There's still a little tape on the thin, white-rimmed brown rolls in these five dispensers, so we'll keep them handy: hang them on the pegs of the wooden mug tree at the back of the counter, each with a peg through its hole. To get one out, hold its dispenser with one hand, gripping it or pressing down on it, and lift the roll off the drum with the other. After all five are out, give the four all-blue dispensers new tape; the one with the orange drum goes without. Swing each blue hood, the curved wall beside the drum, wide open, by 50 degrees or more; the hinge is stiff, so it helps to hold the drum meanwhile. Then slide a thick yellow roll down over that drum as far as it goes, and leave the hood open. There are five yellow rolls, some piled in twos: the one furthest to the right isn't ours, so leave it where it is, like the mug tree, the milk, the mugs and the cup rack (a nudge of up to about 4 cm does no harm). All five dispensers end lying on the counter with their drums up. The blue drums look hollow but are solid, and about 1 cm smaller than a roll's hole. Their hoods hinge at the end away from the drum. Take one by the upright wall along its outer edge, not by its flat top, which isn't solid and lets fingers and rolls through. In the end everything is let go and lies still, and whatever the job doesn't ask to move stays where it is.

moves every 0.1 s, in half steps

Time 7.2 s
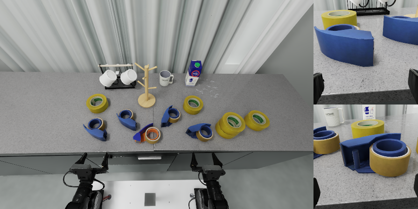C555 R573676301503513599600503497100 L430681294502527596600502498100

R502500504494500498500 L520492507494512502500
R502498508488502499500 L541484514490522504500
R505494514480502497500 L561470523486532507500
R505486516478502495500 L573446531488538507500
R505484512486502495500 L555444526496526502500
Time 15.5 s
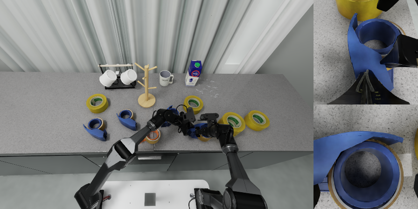C555 R587682331515591539599483501100 L560677336576565503504500400000

R512512505 L502512506
R506520506 L498512506
R498526508 L498512506
R494526508 L498512506
R492524508500500510500 L498512506
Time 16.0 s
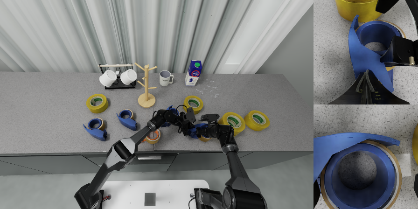C555 R588684331515591539599483501100 L560677336576564503504500400000

R490524508501500518500 L498512506
R490522508501500516500 L498512506
R488522507501500518500 L498512506
R488522507501500520500 L498510504
R488520507501500518500 L498510504
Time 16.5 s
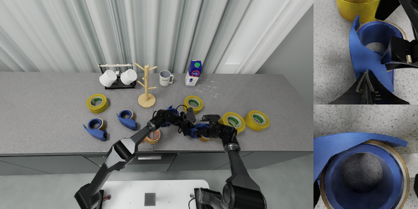C555 R587687332506592539600493501100 L560677336577564503504501400000

R488516507501500512500 L498510504
R490512506500500506500 L498510502
R494510506500500504479 L500508502
R496512506500500502479 L500510500
R496510506500500502489 L500508500
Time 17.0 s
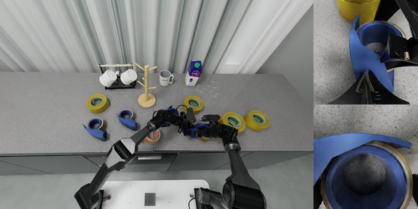C555 R587688332504592539600495501091 L560677336577564504504501400000

R496510504500500502489 L498508500
R496510502500500504489 L498508500
R496510502 L498508500
R496510502 L500506498
R496510502 L500506498
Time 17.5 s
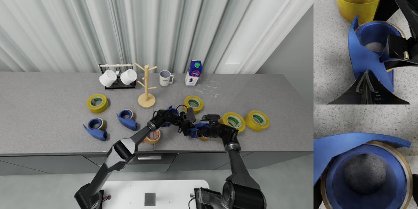C555 R587688333504592540600495502091 L560677337577564504504502400000

R496510500 L498506498
R498510498 L498506498
R498510496 L498506498
R498508496 L500504498
R498508496 L500504498
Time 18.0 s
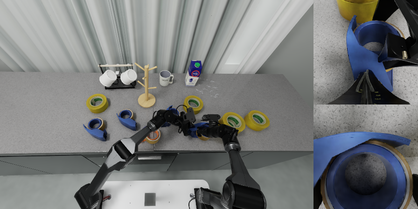C555 R587688333503591541600496501091 L560677337577564504504502400000

R498482502500502500490 L498504498
R498458508506502500490 L498504498
R498434508 L500504498
R498412506506500500490 L500504498
R498394504506498498490
R500386500506498498490
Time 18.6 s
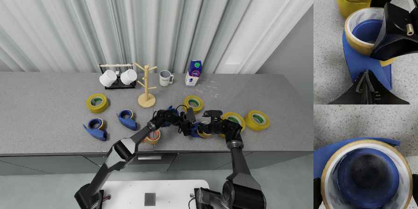C555 R586679335502592540600498501091 L560677337577564504504502400000

R502408496506500496490
R500412506512496501490
R501412518516490507490
R495416526518486509490 L502470500500500496500
R487428531519484511490 L506440502500498490500
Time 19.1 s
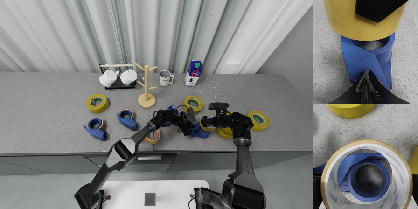C555 R586665339496589546600502505091 L561677337576565504504501400000

R485442527517484511490 L508424502501498488500
R476442535521480515490 L496398502503496486500
R466436542525476517490 L484374503507496482500
R469442531521480513490 L484382505507496482500
R457440534523478515490 L474384509509492484500
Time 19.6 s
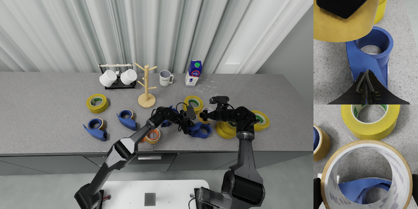C555 R582660348481583553598511518091 L559672337576564503505499400000

R444438539527474519490 L464390510507488486500
R449442530523478517490 L470404507507488488500
R439438533525476517490 L469414513508482490500
R430434539529474519490 L465424520508476492500
R433436531527476517490 L471428519508478490500
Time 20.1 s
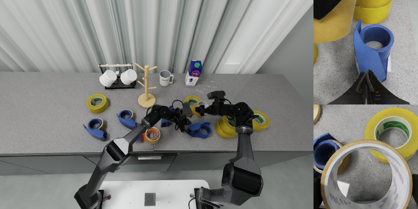C555 R574657357465574557593520532091 L552666337574567508513497401000

R427434533529474519490 L469430523510474490500
R420428538533472521490 L465432528510470490500
R431430529531476519490 L471434525510472490500
R425426529531476521490 L469436525511470487500
R417420532533474523490 L465440528511468487500
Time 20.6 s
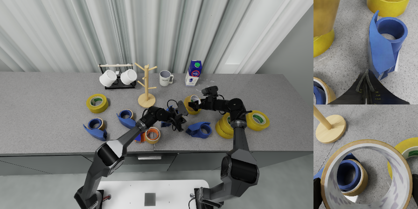C555 R563654367449563559584525548091 L545666339569569519529497404000

R427422523531476521490 L471440525513472487500
R423418522533474523490 L467440528513470487500
R413412522535472524490 L461444530514468489500
R427416513531476523490 L469442527516472489500
R421412514533474525490 L465444530515472487500
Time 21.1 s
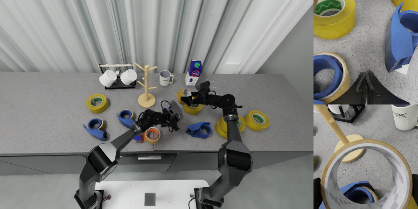C555 R550651376434548558574527562091 L537667342563571532547498412000

R415406514537472526490 L461446530517468487500
R426408503533476523490 L471444527517474487500
R422404502535474524490 L465444530519472485500
R414396504539472528490 L459446530519472485500
R406390504545468532490 L451448532521468485500
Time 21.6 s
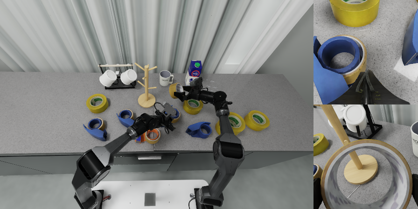C555 R539649384424534555564525573091 L529668343557571542560499420000

R402388500546466534490 L448448534521468483500
R408388492546468534490 L450446534523470483500
R413384486546470534490 L455446532523474483500
R425384475542472532490 L463444532523480485500
R436384467539474528490 L469442531523484485500
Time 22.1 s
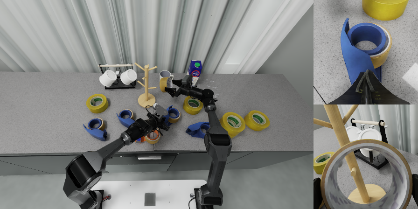C555 R523646394414510549550519584091 L517670344548568555576498435000

R454386456531478523490 L485442529523490487500
R470388447527480517490 L497440526523496487500
R477390443523482515490 L505442524522500489500
R479394441521482513490 L507442522522502491500
R479404443519484511490 L505446520518502493500
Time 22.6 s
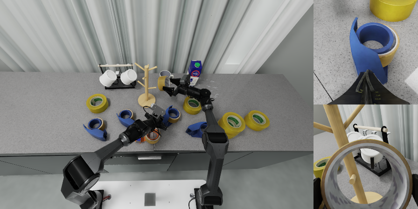C555 R521646396413506548549517586091 L515670345547567557578498438000

R480416447516484509490 L505452518516500493500
R480424451514484507490 L503460514514500495500
R480430453512484507490 L503466512512500497500
R480432453512484507490 L502470510510502498500
R480428453514484507490 L502472508510502498500
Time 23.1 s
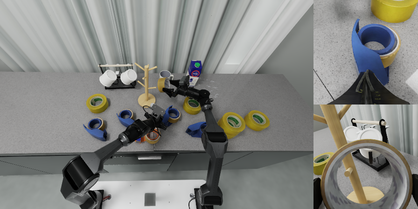C555 R521651397413509548549518585091 L515670345547567558578499438000

R480416451516484507490 L502472508510502498500
R480414451516484507490 L502474508508502498500
R480414451516486509490 L500476506508502500500
R480408451516486509490 L500476508508500500500
R480410453516486509490 L500476508508500498500
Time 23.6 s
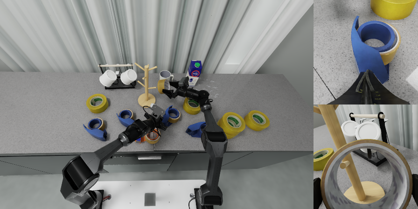C555 R521654397413512548549519585091 L514670345546568557578499438000

R480410455516486509490 L502476508508500498500
R480412455516486509490 L502476508508502498500
R480414455516486509490 L502478506508502498500
R480408455516486509490 L502476508510502500500
R480404455516486509490 L502474508510502498500
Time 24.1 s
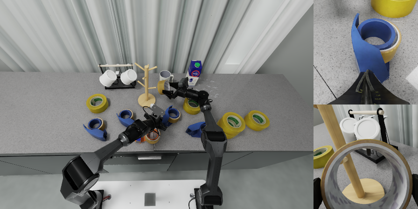C555 R521657398413513547549519585091 L514671344546569556578499438000

R480402453516486509490 L502474510510502498500
R480398453519486511490 L502474510510500498500
R480394453519486511490 L502472510510500498500
R480394453519486511490 L504474510508500496500
R480402455517486511490 L504478508506502496500
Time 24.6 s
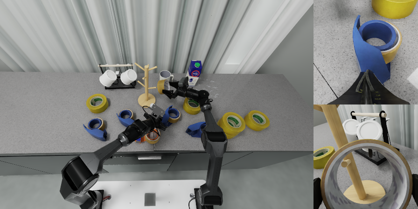C555 R520652396412511546547517587091 L514670344545568557578501437000

R482420461514488509490 L506482508506500496500
R489454476508494506490 L504486506
R498484492 L502492504
R502504502 L502496502
R502510504
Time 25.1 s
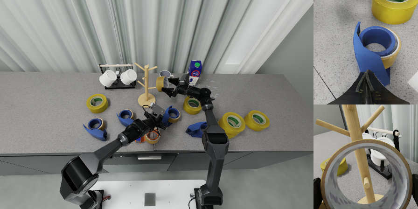C555 R518643392410505542543514589091 L514668345546566559578501437000

R502510504
R502508504
R502506504
R502504504
R502502504
R502502504
R502502504
R502502504
R502502504
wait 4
R488510505
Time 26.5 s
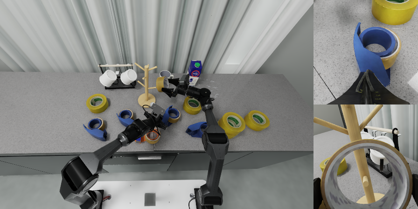C555 R518644392410506543543514589091 L514668345547566559578501438000

R476520505
R466526506
R458530506500496500490
R456532504
R456530504
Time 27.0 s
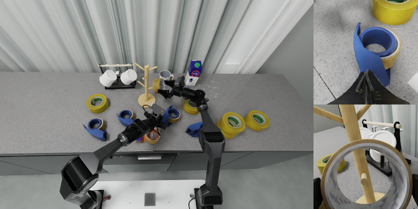C555 R512650394410506543543515589091 L514668345547566559578501438000

R458524504
R458520502
R470520497
R482520495
R492522492
